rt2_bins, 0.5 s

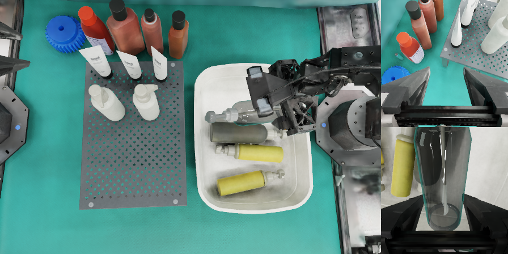R 22 -225 121, -7 15 -99, 98 19 -4, 54. L 80 261 278, 26 -68 -68, -93 -36 0, 46. Camera -127 -8 691, 18 -5 -98, 0 -100 5

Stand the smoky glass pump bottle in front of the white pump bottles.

0 104 173 159 189 135 128 201 128 128 128 128 128 128 74
